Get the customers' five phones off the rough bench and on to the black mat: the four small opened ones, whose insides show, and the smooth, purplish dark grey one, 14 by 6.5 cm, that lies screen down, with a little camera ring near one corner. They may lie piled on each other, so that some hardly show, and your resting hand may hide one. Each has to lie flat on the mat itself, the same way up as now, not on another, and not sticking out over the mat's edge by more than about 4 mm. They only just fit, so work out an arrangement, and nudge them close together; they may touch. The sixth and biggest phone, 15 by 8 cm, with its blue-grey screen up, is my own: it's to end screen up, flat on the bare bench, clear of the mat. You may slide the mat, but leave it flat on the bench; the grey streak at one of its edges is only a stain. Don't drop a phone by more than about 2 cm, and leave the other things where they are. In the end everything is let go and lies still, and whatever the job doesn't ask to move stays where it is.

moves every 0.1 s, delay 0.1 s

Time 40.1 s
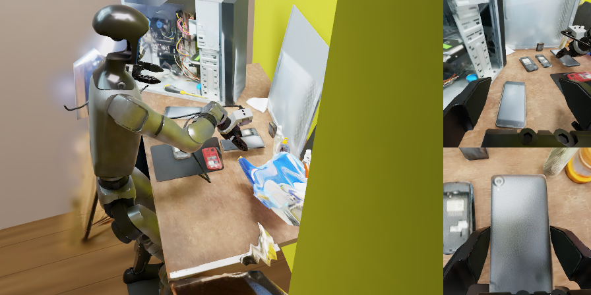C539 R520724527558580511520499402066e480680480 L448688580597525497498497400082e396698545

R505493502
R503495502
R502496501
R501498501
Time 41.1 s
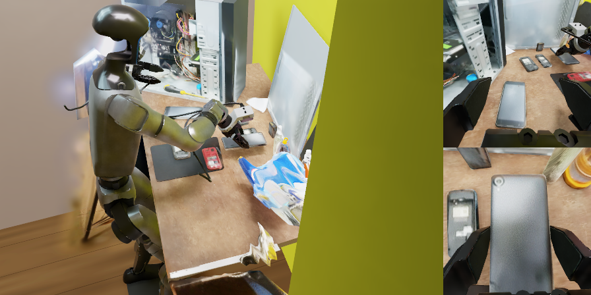C539 R521722528560579512520500402066e480679480 L448688580597525497498497400082e396698545

R504497505503498497490e501500499
R506495509505496495490e501499498
R508492512506494493490e501499498
R510489515508492491490e502499497
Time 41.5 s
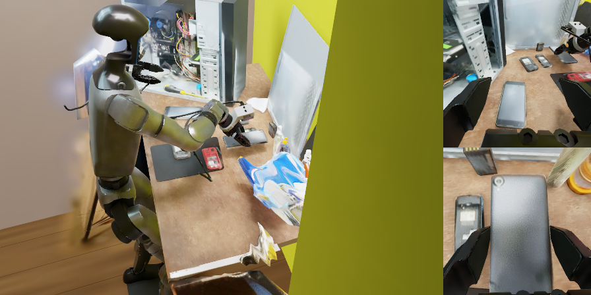C539 R523720531563575518523504403066e480679480 L448688580597525497498497400082e396698545

R510486518509490490490e502499497
R510483521510488489490e502498497
R508480524511486487490e502498497
R507477526512484486490e503498496
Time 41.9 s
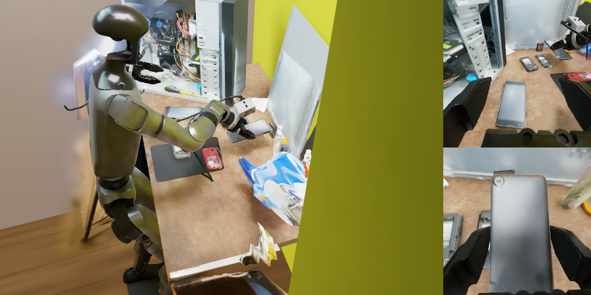C539 R526715538568564536537512408066e481679479 L448688580597525497498497400082e396698545

R503474528513482485490e503497495
R499471529513479484490e503497495
R494469530512476483490e503497495
R488468531511474482490e503497496
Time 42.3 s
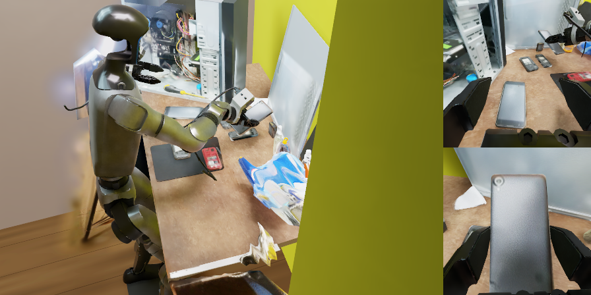C539 R527706547566544561561516422066e482678478 L448688580597525497498497400082e396698545

R481468530511472481490e503497496
R473469528510469481490e503497495
R465472525508467481490e503497494
R458476521506465481490e503496495
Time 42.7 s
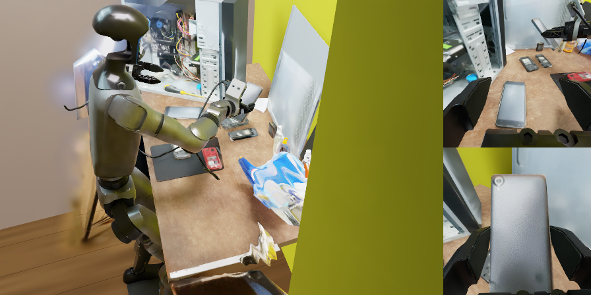C539 R519696558546523586587506451066e483677476 L448688580597525497498497400082e396698545

R452481516504463481490e503496495
R447487510502462481490e503496494
R443494503500461481490e503496495
R440501495498460482490e503496494
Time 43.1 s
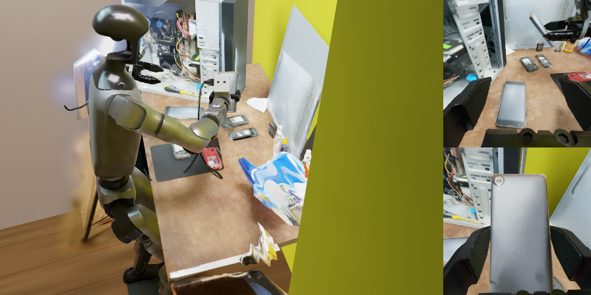C539 R501692562506516599599485496066e484675474 L448688580597525497498497400082e396698545

R440508487496460482490e502497494
R442515479494460483490e502497495
R446520472492460483490e502496495
R452525465489461484490e502496495
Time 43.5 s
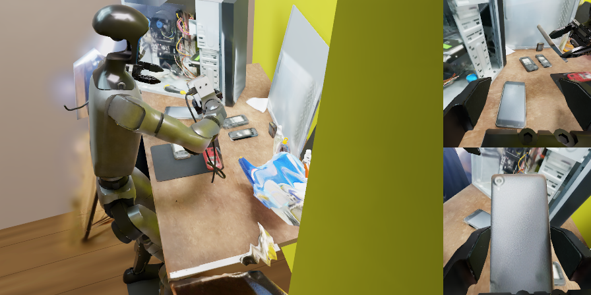C539 R480697556462527589583467545066e485674473 L448688580597525497498497400082e396698545

R458528458488463484490e502497494
R465530453487464485490e502497494
R472530450486466485490e502497494
R479529448485468486490e502497495
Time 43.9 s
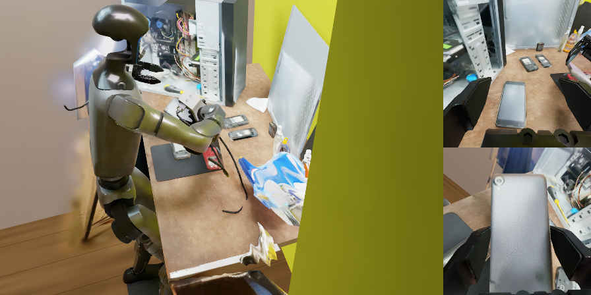C539 R466708540436551557545465582066e485673471 L448688580597525497498497400082e396698545

R487527447484470487490e501497494
R492524448485472488490e501498495
R498522450485475489490e501498495
R502519453486477489490e501498495
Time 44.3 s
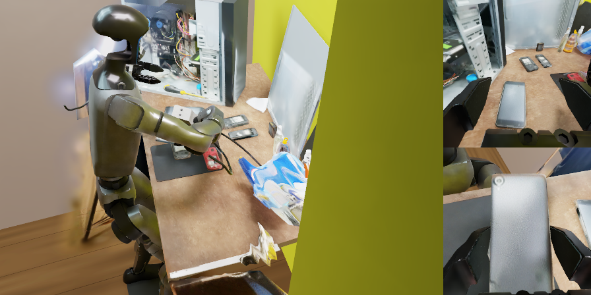C539 R463717522432570521507478597066e486671470 L448688580597525497498497400082e396698545

R504515457487480491490e501498496
R506512462488483492490e501499496
R507509468489486493490e500499497
R506507474491489495490e500499497
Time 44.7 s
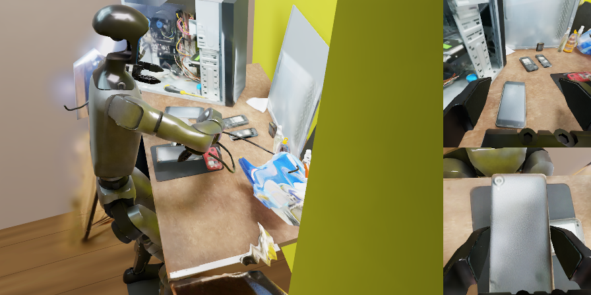C539 R465722508439579494482494598066e486671469 L448688580597525497498497400082e396698545

R505505480493493497490e500499497
R503503487496496499490e500500498
R501501494e500501498
R500500497
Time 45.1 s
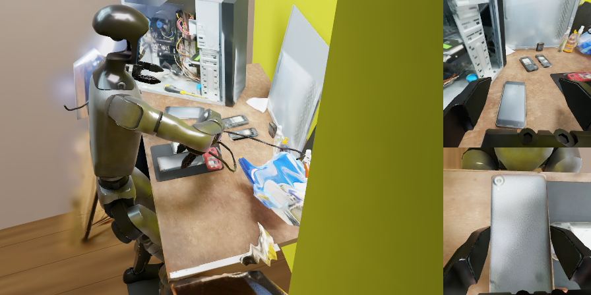C539 R467723503443581484473500596066e486670468 L448688580597525497498497400082e396698545

hold
hold
hold
R498505499
R497510499499501503490
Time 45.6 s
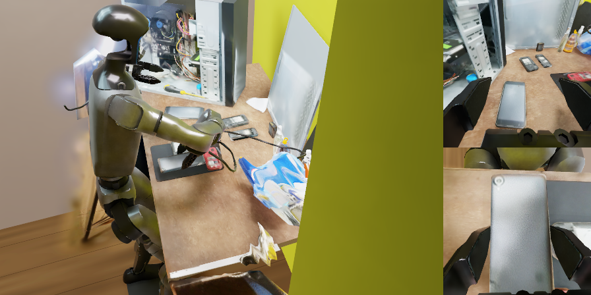C539 R467723502443581484474500596066e486671469 L448688580597525497498497400082e396698545

R498512499
R499509499e501496508
R499509498e503493507
R497508498
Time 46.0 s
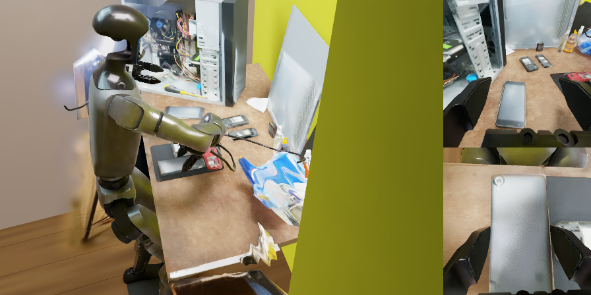C539 R467726503443581484473500596066e486672470 L448688580597525497498497400082e396698545

R496509499
R498508500
R498509499
R498506498e501498505
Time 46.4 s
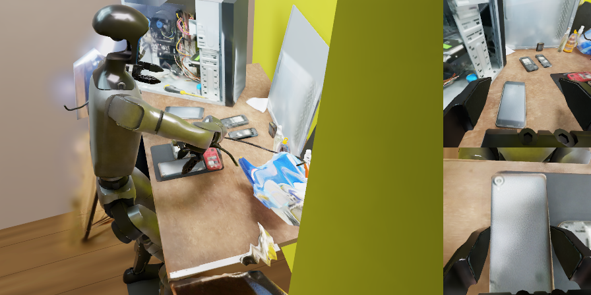C539 R467729503442580484474500596066e486671472 L448688580597525497498497400082e396698545

R499504498e501496504
R498501498
R497501500
R498500500
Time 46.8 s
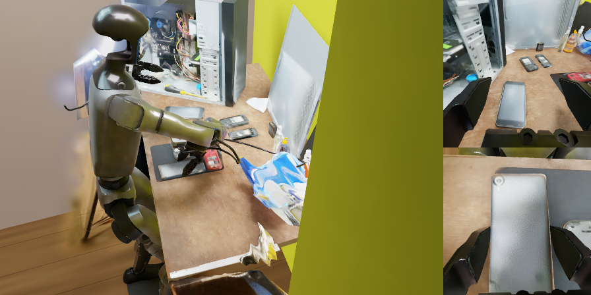C539 R467730502443580483473501596066e486671473 L448688580597525497498497400082e396698545

R498500500
hold
hold
hold
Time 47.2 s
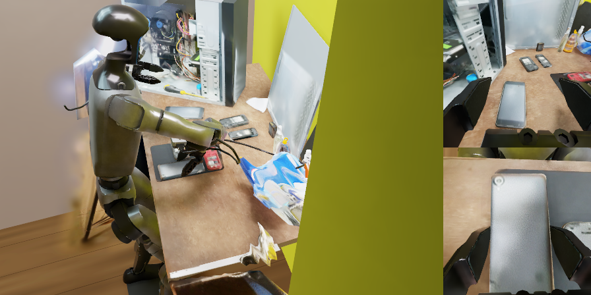C539 R466730502442580484474500596066e486671473 L448688580597525497498497400082e396698545

hold
R500500500
R499501500
R499502500
R499503500
R499503500
R500502499
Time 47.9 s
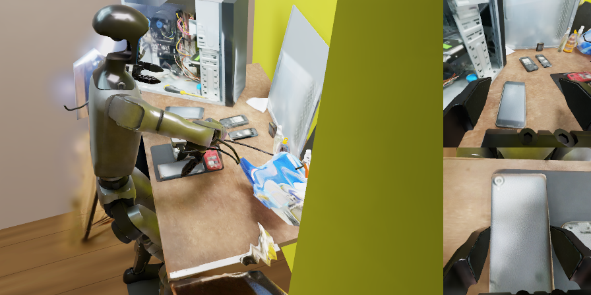C539 R466730503441579484475500597066e486671473 L448688580597525497498497400082e396698545

R500502498500499500514
R499501498500499500509
R499501498500499500505
R500502499
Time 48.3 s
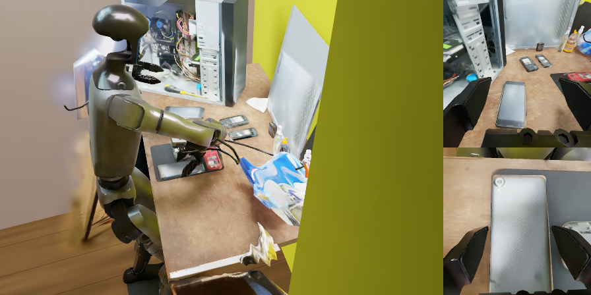C539 R466730503441579484474500596075e486671473 L448688580597525497498497400082e396698545

R501502499
hold
R499496500
R500493500
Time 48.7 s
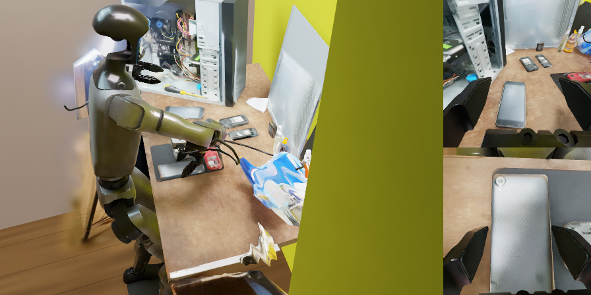C539 R466730502441579484473500596075e487670473 L448688580597525497498497400082e396698545

R500487501e506485500
R500482502e507481500
R498475500499501501506
R497470500499501502506
